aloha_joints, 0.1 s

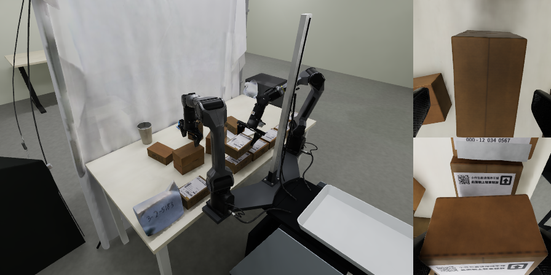R joints 42 78 -38 33 38 106, 150 -56 142, 1 50 -87, -100 -4 -4, 83. L joints -21 102 -77 -1 66 72, 329 170 164, 5 -1 -100, -100 6 -5, 98. Camera -414 759 815, 60 -57 -56, -69 -73 0
[-0.358, 1.780, -1.340, -0.010, 1.149, 1.265, 0.98, 0.733, 1.367, -0.663, 0.579, 0.659, 1.851, 0.83]

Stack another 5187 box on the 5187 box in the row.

[-0.356, 1.825, -1.355, -0.011, 1.187, 1.261, 1.00, 0.735, 1.402, -0.643, 0.632, 0.629, 1.843, 0.69]
